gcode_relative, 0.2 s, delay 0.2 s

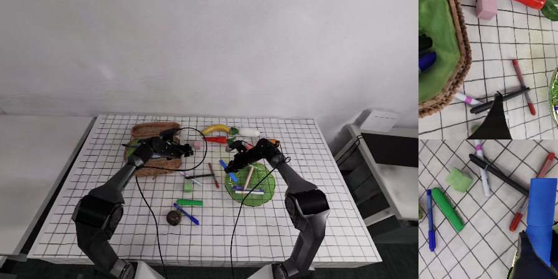R 386 -98 128, 5 55 -83, 68 -63 -38, 22. L 428 101 180, 40 -45 -80, -10 -89 45, 63. Camera -65 10 894, 63 -2 -78, 1 -100 3

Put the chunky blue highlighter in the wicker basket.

T1 G91 G1 X2.7 Y16.3 Z-0.4 A4.0 B0.7 C-0.3 S2.7
T2 G91 G1 X-2.3 Y-11.5 Z-4.6 A-2.6 B1.3 C2.6 S63.3
